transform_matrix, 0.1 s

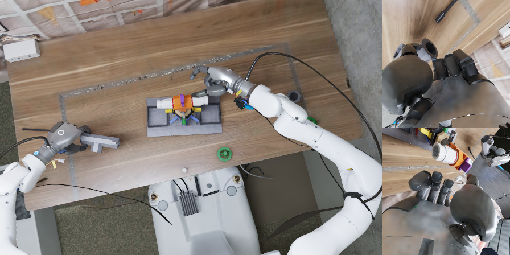R 598 -59 308, -9 78 -62, -94 13 30, 58, tips -57 -125 241, -55 -197 241, -11 -127 172, 11 -127 167, 23 -134 139. L 526 380 163, 4 -5 -100, 94 -33 5, 36, tips -74 142 220, -75 192 222, -32 148 127, -13 151 125, 2 166 111. Camera 290 20 1384, 16 -3 -99, -21 -98 0
right matrix: -0.318 -0.944 -0.090 0.598 -0.615 0.134 0.777 -0.059 -0.721 0.302 -0.623 0.308; gripper: 0.058; thumb: -0.057 -0.125 0.241; index: -0.055 -0.197 0.241; middle: -0.011 -0.127 0.172; ring: 0.011 -0.127 0.167; little: 0.023 -0.134 0.139
left matrix: 0.334 0.942 0.036 0.526 0.942 -0.333 -0.047 0.380 -0.032 0.050 -0.998 0.163; gripper: 0.036; thumb: -0.074 0.142 0.220; index: -0.075 0.192 0.222; middle: -0.032 0.148 0.127; ring: -0.013 0.151 0.125; little: 0.002 0.166 0.111

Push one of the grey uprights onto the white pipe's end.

right matrix: -0.393 -0.915 -0.095 0.582 -0.556 0.155 0.817 -0.062 -0.732 0.374 -0.570 0.310; gripper: 0.060; thumb: -0.057 -0.126 0.241; index: -0.054 -0.196 0.241
left matrix: 0.399 0.916 0.034 0.534 0.916 -0.397 -0.049 0.345 -0.032 0.050 -0.998 0.175; gripper: 0.000
